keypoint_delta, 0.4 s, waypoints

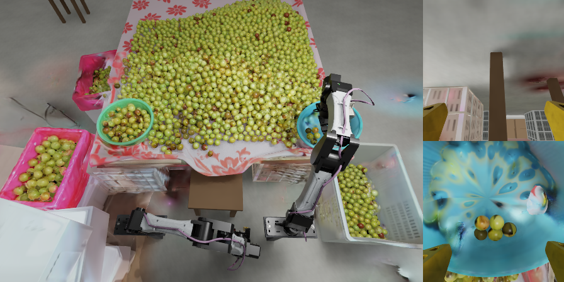R 499 826 544, 37 93 3, 1 3 -100, 94. L 109 1225 159, 4 82 57, -100 1 6, 94. Camera 1364, -1 88 48, 100 1 0

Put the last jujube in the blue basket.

R500500500500500505500500496 L497478487493498500502498505
